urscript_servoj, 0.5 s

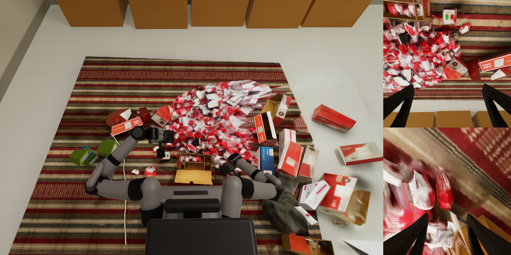R joints -19 58 -49 -107 -133 -60 -3, 317 -243 77, 4 3 -100, -58 81 0, 50. L joints -30 65 -15 -136 -28 -46 -92, 407 157 407, 32 2 -95, -2 100 2, 89. Camera -92 9 1460, 47 -1 -88, -1 -100 1
servoj([-0.3257, 1.0152, -0.8585, -1.8613, -2.3285, -1.0522, -0.0470]) # right
rq_move(113) # right
servoj([-0.5160, 1.1280, -0.2688, -2.3817, -0.4858, -0.8103, -1.6068]) # left
rq_move(2) # left

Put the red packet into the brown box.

servoj([-0.4819, 0.8662, -1.1458, -1.5224, -2.3461, -0.8086, -0.0033]) # right
rq_move(115) # right
